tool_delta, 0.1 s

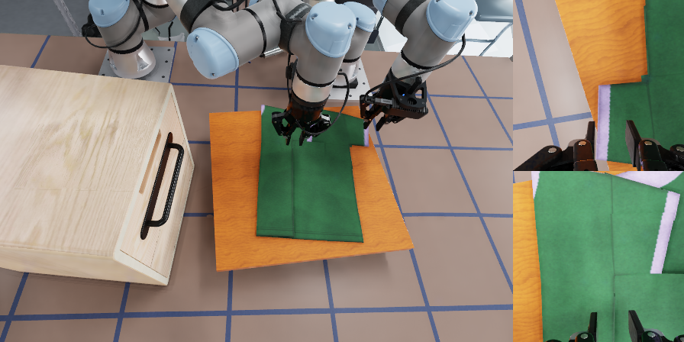R 133 551 399, 0 100 0, 100 0 -2, 31. L 352 555 462, 0 100 0, -99 0 16, 31. Camera 713, 6 87 48, 100 -6 0

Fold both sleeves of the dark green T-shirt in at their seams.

R491502506500500504499 L504494505500500505499
